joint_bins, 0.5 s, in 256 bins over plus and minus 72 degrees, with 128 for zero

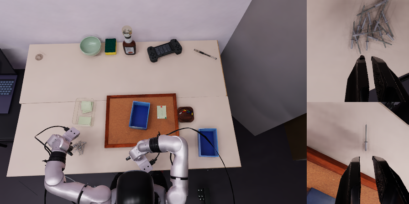R joints -110 -26 103 -11 -10 -28 57, 180 15 61, -1 0 -100, -56 83 0, 16. L joints -64 85 -72 19 -34 50 -62, 233 357 58, -2 -2 -100, -57 -82 3, 8. Camera 67 -46 1130, 35 -2 -94, -3 -100 1

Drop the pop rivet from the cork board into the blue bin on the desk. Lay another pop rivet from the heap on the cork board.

128 129 128 128 128 129 128 49 129 128 129 128 127 129 129 22
